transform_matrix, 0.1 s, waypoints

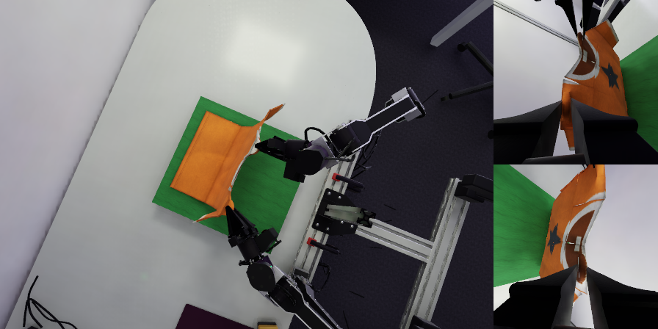R 300 -73 380, 82 16 -55, 53 11 84, 12. L 314 111 380, 76 -63 -15, -31 -15 -94, 12. Camera 295 61 1222, 3 -9 -100, -93 -36 1
right matrix: -0.196 0.535 0.822 0.300 0.981 0.107 0.164 -0.073 -0.001 0.838 -0.545 0.380; gripper: 0.012
left matrix: -0.571 -0.311 0.760 0.314 -0.761 -0.146 -0.632 0.111 0.308 -0.939 -0.154 0.380; gripper: 0.012

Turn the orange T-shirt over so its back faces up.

right matrix: -0.205 0.526 0.825 0.300 0.979 0.114 0.170 -0.073 -0.004 0.843 -0.538 0.380; gripper: 0.000
left matrix: -0.573 -0.313 0.757 0.313 -0.758 -0.147 -0.635 0.110 0.310 -0.938 -0.153 0.378; gripper: 0.000
